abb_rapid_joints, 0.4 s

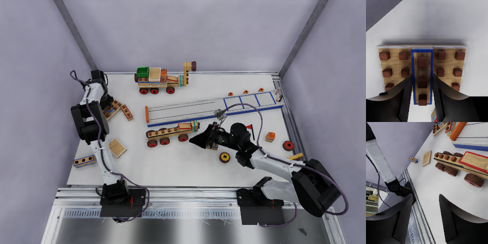R joints 37 68 24 35 -29 42, 211 -16 180, 40 91 -13, 59 -36 -72, 45. L joints 15 129 105 -45 -18 -35, 472 468 47, 26 39 -88, 82 -58 -1, 31. Camera -173 15 960, 51 2 -86, 1 -100 -2
T_ROB_R: MoveAbsJ [36.7,68.1,23.6,35.0,-28.6,42.3], vmax, fine, tool0;
T_ROB_R: g_MoveTo 45.5;
T_ROB_L: MoveAbsJ [15.1,128.8,105.4,-44.9,-18.1,-35.2], vmax, fine, tool0;
T_ROB_L: g_MoveTo 31.2;

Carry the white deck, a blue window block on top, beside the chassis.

T_ROB_R: g_MoveTo 46.3;
T_ROB_L: MoveAbsJ [5.4,121.4,115.8,-66.0,-18.3,-37.9], vmax, fine, tool0;
T_ROB_L: g_MoveTo 0.0;
